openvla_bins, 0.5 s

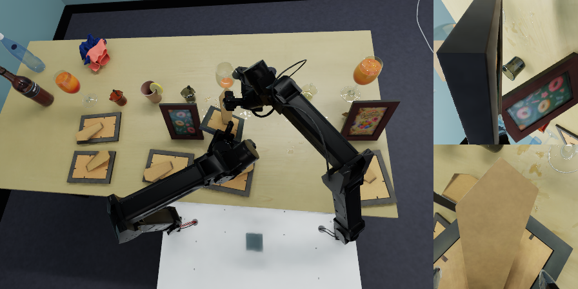R 58 -130 825, -50 6 87, 86 -4 50, 68. L 4 -39 799, -11 -57 81, -35 79 51, 13. Camera 943, -13 -33 -93

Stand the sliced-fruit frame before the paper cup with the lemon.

132 128 120 128 128 128 199 94 101 92 142 130 159 0
